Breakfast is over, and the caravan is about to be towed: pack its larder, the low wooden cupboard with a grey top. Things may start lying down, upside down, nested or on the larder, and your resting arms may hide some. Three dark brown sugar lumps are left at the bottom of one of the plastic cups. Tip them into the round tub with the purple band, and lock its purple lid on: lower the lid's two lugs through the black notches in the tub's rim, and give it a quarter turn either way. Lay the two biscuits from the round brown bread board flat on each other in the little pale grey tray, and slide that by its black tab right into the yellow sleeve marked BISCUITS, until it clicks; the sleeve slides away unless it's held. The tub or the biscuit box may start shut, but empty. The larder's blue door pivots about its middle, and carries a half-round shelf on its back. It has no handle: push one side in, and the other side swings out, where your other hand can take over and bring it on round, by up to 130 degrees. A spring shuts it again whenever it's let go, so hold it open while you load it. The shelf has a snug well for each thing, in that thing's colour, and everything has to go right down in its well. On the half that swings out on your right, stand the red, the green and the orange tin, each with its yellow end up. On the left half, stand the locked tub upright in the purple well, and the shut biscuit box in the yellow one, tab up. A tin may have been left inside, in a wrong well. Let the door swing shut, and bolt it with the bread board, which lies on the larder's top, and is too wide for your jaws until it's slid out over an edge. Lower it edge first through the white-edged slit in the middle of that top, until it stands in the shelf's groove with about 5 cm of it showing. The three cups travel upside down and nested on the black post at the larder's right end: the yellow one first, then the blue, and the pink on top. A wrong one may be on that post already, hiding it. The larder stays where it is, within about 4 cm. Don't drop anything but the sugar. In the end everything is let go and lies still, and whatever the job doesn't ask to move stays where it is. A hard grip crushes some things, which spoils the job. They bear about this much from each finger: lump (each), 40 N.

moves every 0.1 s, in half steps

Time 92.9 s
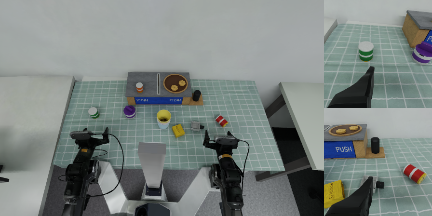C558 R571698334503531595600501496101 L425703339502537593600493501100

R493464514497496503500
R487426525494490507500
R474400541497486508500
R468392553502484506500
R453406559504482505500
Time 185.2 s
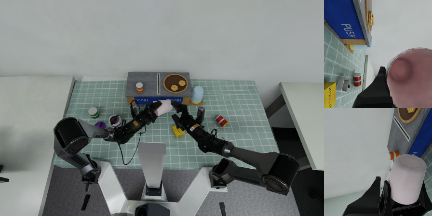C558 R518680355447523582506597477080 L504685362573504568503400503072

L504480498505500491490
L502480499504500494490
L502480499505500496490
L502482499505498496490
L502482499
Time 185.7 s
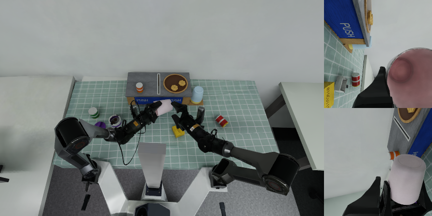C558 R518680355447523582506597477080 L504685362573503569502400503072

L502482499
L500486500
L500488500
L500492500
L501494502
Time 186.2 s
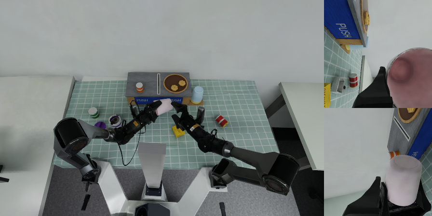C558 R518680355447523582506597477080 L504683362572501569501400501072

L501498502
hold
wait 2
R493504518
R483510536
R474508546
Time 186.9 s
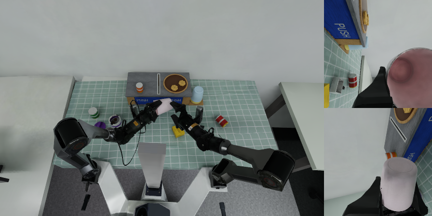C558 R516683358448526581508596474080 L504682362572501569500400501072

R470498548
R471494545
R475492539
R480490530
R485488522
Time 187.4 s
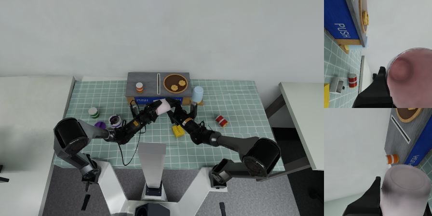C558 R511685365447526581507596475080 L504682362572501569500400501072

R491488515
R496486511
R499486507
R499484507
R499484507503500503460
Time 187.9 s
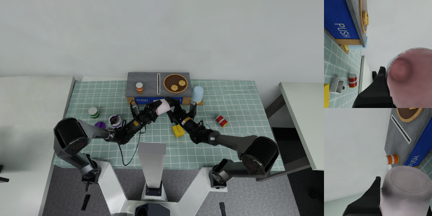C558 R511685366447525581507597475073 L504683362572501569500400501072

R499484507503500503460
R497492503501500502460
R498498501500500500460
R498498501500500500460
R500498500500500500460
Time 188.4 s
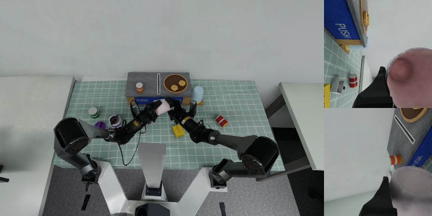C558 R511684366447524582506597476060 L504683362572501569501400501072

L499498498500500500519
L501498497500500500519
L500498500500500500515
hold
hold
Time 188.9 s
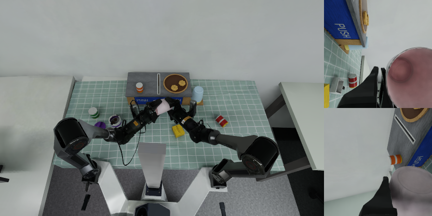C558 R511684367447524582506597476060 L504682362572501569500400501090

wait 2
L486502487
L471504473
L463508464
L463512464500500504500
R506490519511498489490 L456524469502494519500
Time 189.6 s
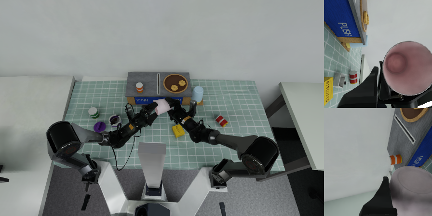C558 R511684367447524582507597476060 L499682357572501569501400500090

R513482540524496479490 L449536472503490532500
R516476554532496469490 L452546494501488543500
R516476558535494465490 L460552513498488546500
R518476558537494465490 L467548520498492542492
R520476557537494465490 L471542523499492538492
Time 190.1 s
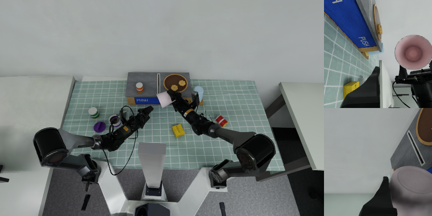C558 R515679377450518585527596496060 L491688357566516573525403499085

R524478555536494463490 L471534523497494534492
R525480554534494462490 L471532523498496536500
R526484552534492462490 L467534525496496536494
R528486551534492462490 L465536524495496539495
R532490549531492461490 L461536521496498541494
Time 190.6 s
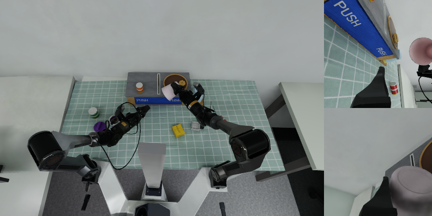C558 R522676388451513586551584517060 L485694362558531576546411501073

R535492546531492461490 L457536521495500544500
R539496544528492460490 L451536519495500544494
R540498544528492458490 L451536517493502544495
R541502541526492459490 L448534511492504543493
R545504539526492459490 L445532508490504543495
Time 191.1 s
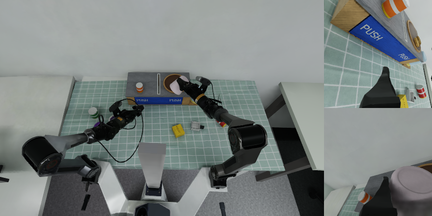C558 R531676398451512586572561533060 L475700366547548574568427504063

R548508536523490457490 L441530505489504541494
R552512534522490456490 L440530502488506542500
R555514531521490456490 L436528497484504539494
R557518528521490456490 L436528493483506538495
R563522525518490455490 L434526489484508539493
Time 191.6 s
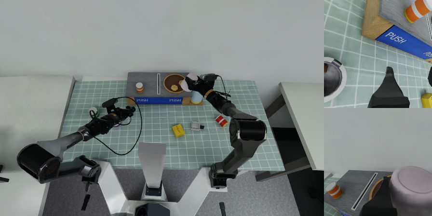C558 R544679405450515585585531544060 L463704366535564569585447506053

R566526522516488456490 L433524485483508542495
R571530518513488455490 L429522481481508543494
R571532513513486455490 L425520478480506539500
R546524506509490470490 L446516482485504526500
R518512501504492485490 L447516479482506525495
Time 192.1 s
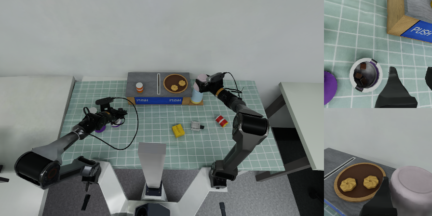C558 R558685408451523584587502550060 L450707363521577561595470505045

R500504500 L442516477481506526495
R494500501 L434518474478508529494
R494500501 L435520469475508528500
R496502500 L436520468472510527494
R496502500 L439520469472510525495
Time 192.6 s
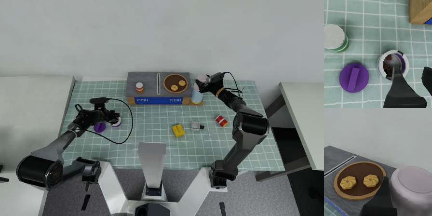C558 R557685408449523583586501552060 L437709359509587549599488502035

L434526467469512524500
L429534465463514525500
L449530472470512517500
L455534476471512513500
L457536481472512510500
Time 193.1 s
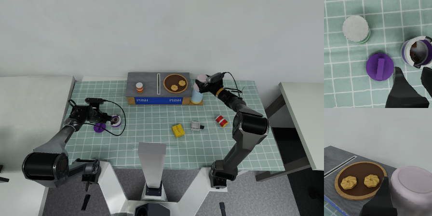C558 R557685408449523583585501552060 L426712355501593536600501495033

L459536481471510508500
L467534484474510505500
L474532485477508501500
L481530486480506500500
L486526487484506498500
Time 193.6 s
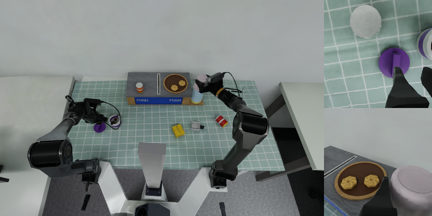C558 R557685408449523583585501552060 L419718354499597523599504487033

L488524488484504498500
L488522488485504500500
L488522488485502500500
L487522486487502499500
L490518487487502499500
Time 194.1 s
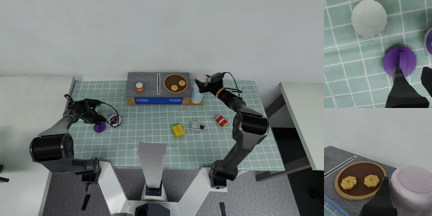C558 R557685408449523583585501552060 L417720354499598519599504484033

L494512487488502498500
L499510487490500498500
L498510486490498498500
L500510485492498497500
L501510487492498497500
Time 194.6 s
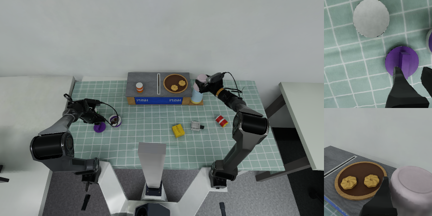C558 R557685408449523583585501552060 L416721354500598518599503484033

L502508488493500499500
L501508491
L500504496
hold
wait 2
R501522497499502503490
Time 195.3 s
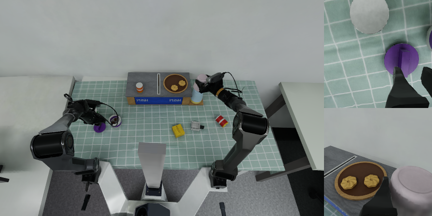C558 R557685408449523583585501552060 L416722353500599515599502484033

R500546496
R500568496
R503580497
R503576497
R503570497
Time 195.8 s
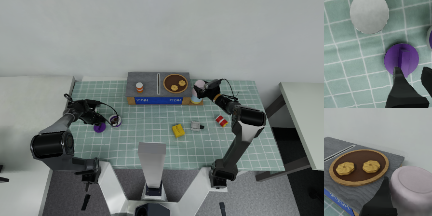C558 R557699408449523583585502552060 L416722353500599515599502484033

R501554497
R501542497
R503528497
R501520497
R501512497
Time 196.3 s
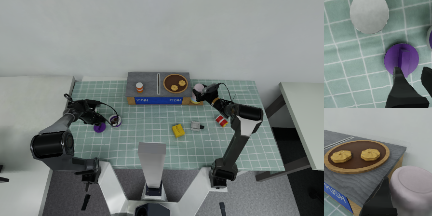C558 R557706408449523583585502552060 L416722353500599515599502484033

R502508495
R502506495
R502504495
R503504497501502502516
R502504495501502502516
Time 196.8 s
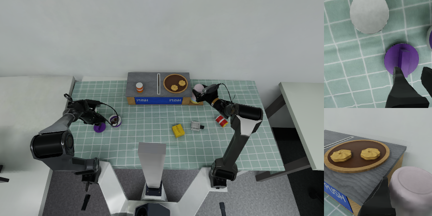C558 R557706408449522583585502552068 L416722353500599515599502484033

R501504497501502502513
R501504497
R502504499
hold
R512494482
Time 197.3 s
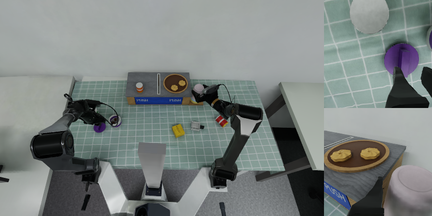C558 R557707407449522584586502551074 L416722353500599515599502484033

R521484463
R523466453500496500500
R517446454503492501500
R498428464503488501500
R483418470503484501500
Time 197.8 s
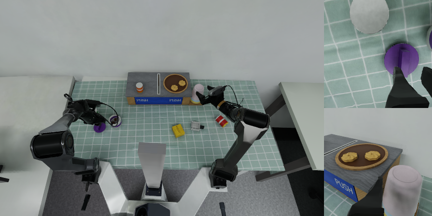C558 R561699399447521582584502554074 L416722353500599515599502484033

R478424479500484500500
R457444490499480498500
R437460501499478498500
R428470505501476497500
R418480507500474496500
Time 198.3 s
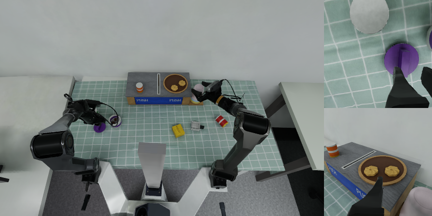C558 R552689397436519575576504564074 L416722353500599515599502484033

R416486508500474496500
R441494505499484498500
R441502505499484498500 L500516500
R431506506499482498500 L498532501501498497500
R431504506499482498500 L498538501
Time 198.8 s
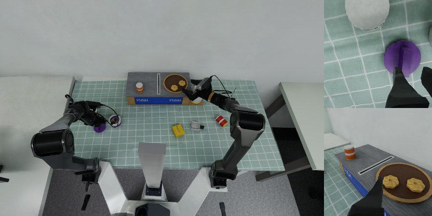C558 R537688398426518564566503575074 L416724351501599513599502483033

R422504501499480498500 L499534509
R419506498499478498500 L499528513
R413508496501476497500 L499528513
R440506497501484497500 L500518511
R439506494502484499500 L500512511
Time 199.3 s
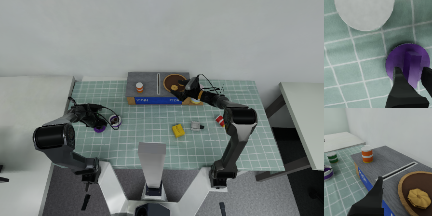C558 R520689396416518552553503585074 L416730352501599513599501483033

R431506490502482499500 L501508508
R417506488502478499500 L501508508
R438502492502484499500 L501506508
R438502487503484501505 L501504508
R429502482503482501505 L501502508
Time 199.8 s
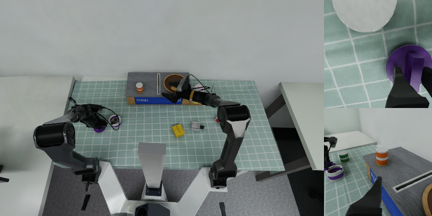C558 R507692394411518541542503590078 L416732352501599513599501484033

R419504478503478501500 L502500506
R438498483503484501500 L502500506
R439500480503484501500 L501500506
R433502476503482501500 L501500506
R420504471503478501500 L500500504
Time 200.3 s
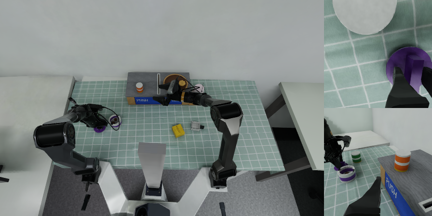C558 R494694389406517530531503595079 L416732353501599514599501484033

R440500478503484501500
R441500475503484501500 L500500500500500500467
R434502467503482501500 L500500500500500500467
R426504464503480501500 L500500500500500500483
R418508457503478503500 L500500500500500500489
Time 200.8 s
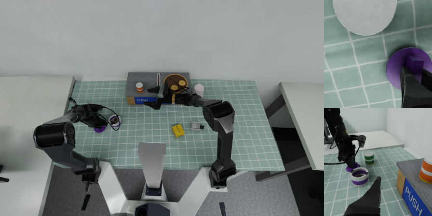C558 R480696382403516518518503598079 L416732353501599515599501484013

R420510456503478503500 L500500500500500500489
R431508462503480503500 L500500500500500500489
R433512461503482503500
R431516460503482503500
R443514468503486501500
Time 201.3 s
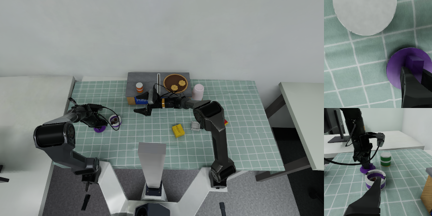C558 R467701373401515504504503600079 L416732353501599515599501484013

R445520467503486503500 L500480500
R442526466503486503500 L499460503
R448524470503488503500 L499454503497500499490
R448536470503488503500 L499438509496506495490
R450546474503490503500 L499428513494510492490
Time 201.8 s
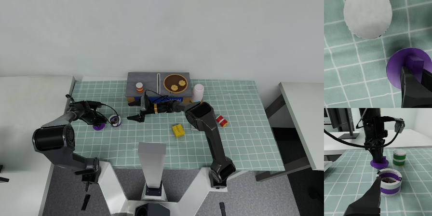C558 R457709366401515495495503600079 L416725355503599513599499483013

R450554474503490503500 L501418517495514489490
R458564479503492503500 L523432518496518485490
R466568486503494503500 L545448518494520481490
R473570492 L560460518493522479490
R480544498 L570476516494522481490
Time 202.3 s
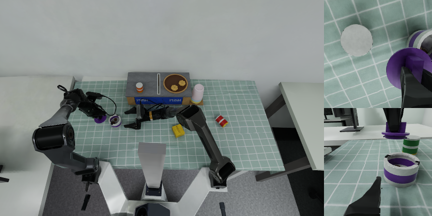C558 R451726362402515491491504600079 L422714359515598510595488472013

R487514499 L570488511495522483490
R489492500 L564494507496518485490
R490484502 L553494506494514487490
R492484501 L544494505495512489490
R492486501 L529494503497508493490
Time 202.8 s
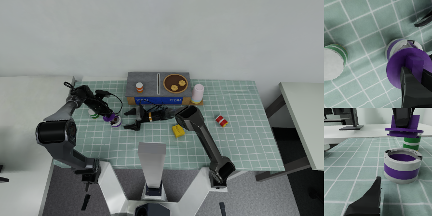C558 R450728362402515491491503600079 L432714361524597506591480463013

R493490499 L522498499498506494490
R496492500 L519502498498506496490
R498494501 L519506498498506496490
R500496500 L518508501498504496490
L517510499498504496490
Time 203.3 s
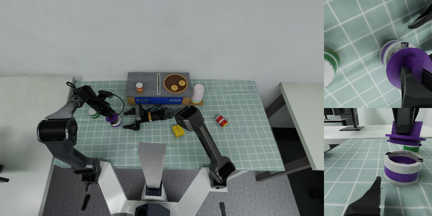C558 R449727362401514491491502600079 L436715361527596503589477461013

L516512502
L513508501
L509504501
L506500499
L504498500
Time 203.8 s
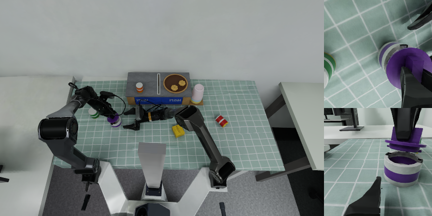C558 R449726362401514491491502600079 L437717361528596503589476460013

L504498500
L504498500
L504498500
hold
hold
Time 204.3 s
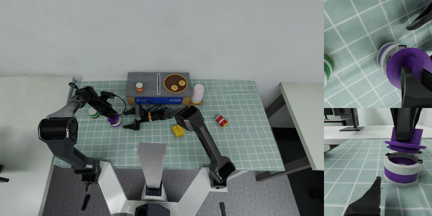C558 R449726362401514491491502600079 L438717361528596503588476460013

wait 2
L498504501
L498510501501502502490
L498512501
L498516501502502504490
L497518499
L496516500
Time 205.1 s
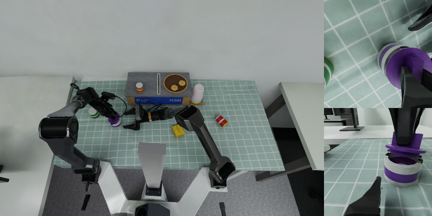C558 R449726362401514491491502600079 L438719361527596503588476459013

L496512500
L496508500
L497504499
L497504499
L497504499
L497504499
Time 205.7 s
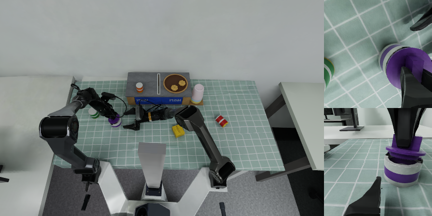C558 R449726362401514491491502600079 L438720361527596504588477458013

L497502499
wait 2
L496502500500500504490
L492504501502498506490
L494504502505498511490
L497504503508498514490
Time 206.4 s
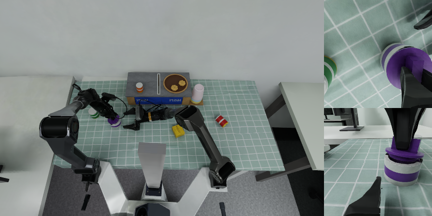C558 R449726362401514491491502600079 L437721361523597504589481458013

L499502503510498518490
L499502503510498519490
L499504503510498519490
L499506503512498519490
L499508503512498519490
